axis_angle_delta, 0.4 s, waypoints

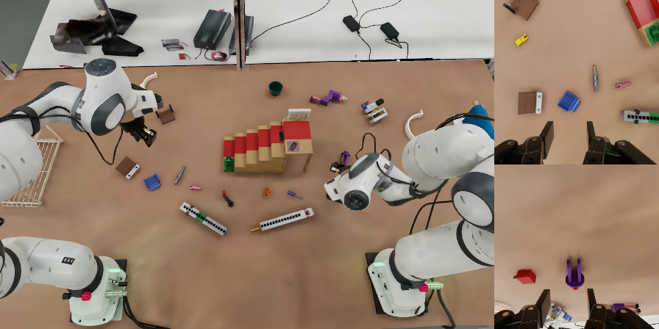R 381 -401 84, 66 -21 -72, 32 95 1, 46. L 396 331 288, 1 0 -100, -47 -88 -1, 41. Camera -157 -10 1206, 44 0 -90, -2 -100 -1

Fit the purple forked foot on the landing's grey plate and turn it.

right position: 1.1 -0.2 -2.3; rotation: -0.15 0.89 0.43 1.9; gripper: 4.5
left position: -1.5 0.3 -0.2; rotation: -0.17 0.29 0.94 1.6; gripper: 4.2
